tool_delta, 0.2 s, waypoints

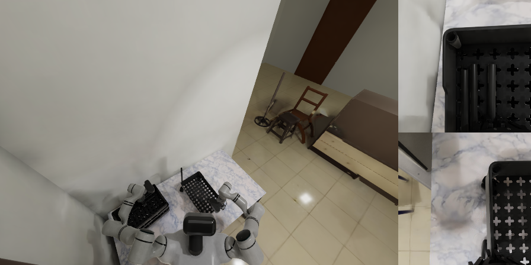R 193 1244 415, 0 100 0, -58 0 81, 7. L -390 1215 424, -9 99 9, 66 13 -74, 11. Camera 1340, 2 71 70, 100 -3 0

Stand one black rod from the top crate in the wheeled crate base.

R500500500500500500493 L501500499500500500489
